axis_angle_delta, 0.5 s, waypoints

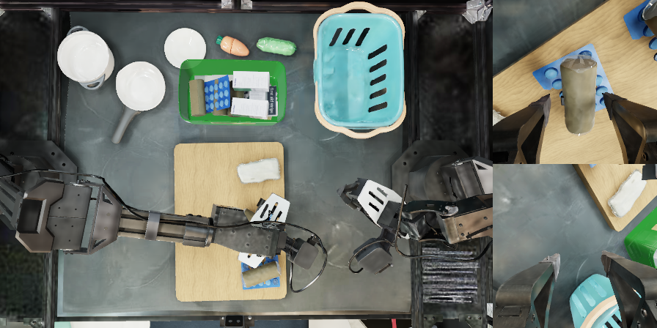R -26 -228 147, 11 42 -90, 52 75 41, 44. L -87 -52 47, -1 0 -100, -88 47 1, 56. Camera 16 -9 868, 4 -2 -100, 0 -100 2

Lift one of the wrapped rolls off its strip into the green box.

right position: 0.0 -0.1 -0.1; rotation: -0.52 -0.72 0.47 0.1; gripper: 4.1
left position: 0.0 0.1 -0.3; rotation: 0.83 -0.10 -0.55 0.6; gripper: 5.2
